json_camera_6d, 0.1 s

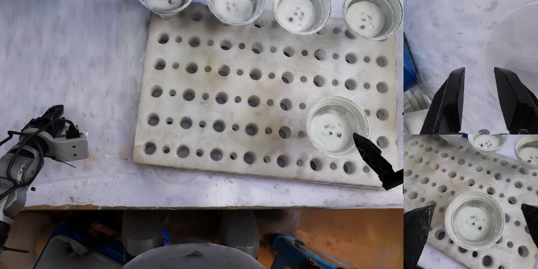R 266 -9 470, -33 -63 70, 92 -36 11, 82. L -294 -41 673, 10 -58 81, -18 79 59, 28. Camera 701, 4 -17 -98
{"right": {"position": [0.266, -0.009, 0.470], "rotation": [-0.184, -0.688, -0.702, 0.924, -0.365, 0.115], "gripper": 0.082}, "left": {"position": [-0.294, -0.041, 0.673], "rotation": [0.980, 0.199, 0.028, -0.176, 0.787, 0.592], "gripper": 0.028}}

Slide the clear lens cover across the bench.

{"right": {"position": [0.266, -0.009, 0.470], "rotation": [-0.184, -0.688, -0.702, 0.924, -0.365, 0.115], "gripper": 0.082}, "left": {"position": [-0.288, 0.004, 0.670], "rotation": [0.980, 0.197, 0.008, -0.165, 0.801, 0.576], "gripper": 0.028}}
